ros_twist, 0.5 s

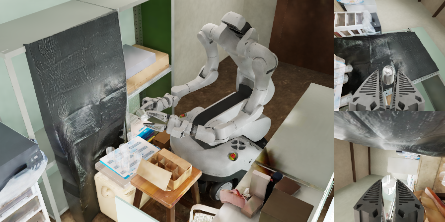R 559 -74 228, 86 43 27, 28 4 -96, 51. L 560 -16 230, 69 -71 17, -28 -4 96, 62. Camera 1290 1246 1272, -46 -68 -56, -83 56 0

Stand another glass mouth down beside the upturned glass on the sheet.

right_twist: {linear: {x: 0.000, y: 0.001, z: -0.001}, angular: {x: 0.00, y: 0.00, z: 0.00}}
right_gripper: {position: 0.038}
left_twist: {linear: {x: 0.006, y: -0.012, z: 0.002}, angular: {x: 0.00, y: 0.01, z: -0.01}}
left_gripper: {position: 0.031}
